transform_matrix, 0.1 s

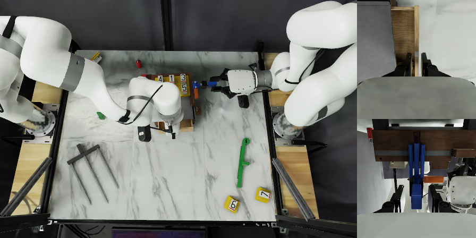R 137 -201 131, -9 100 -1, -100 -9 0, 35. L -40 -39 96, 0 1 -100, -100 -9 0, 15. Camera -317 -66 991, 33 1 -94, 1 -100 0
right matrix: 0.005 -0.996 -0.094 0.137 -0.007 -0.094 0.996 -0.201 -1.000 -0.004 -0.007 0.131; gripper: 0.035
left matrix: 0.095 -0.995 0.000 -0.040 -0.995 -0.095 0.008 -0.039 -0.008 -0.001 -1.000 0.096; gripper: 0.015

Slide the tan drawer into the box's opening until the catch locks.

right matrix: 0.005 -0.996 -0.094 0.137 -0.005 -0.094 0.996 -0.201 -1.000 -0.005 -0.006 0.131; gripper: 0.036
left matrix: 0.096 -0.995 0.001 -0.060 -0.995 -0.096 0.000 -0.042 0.000 -0.001 -1.000 0.104
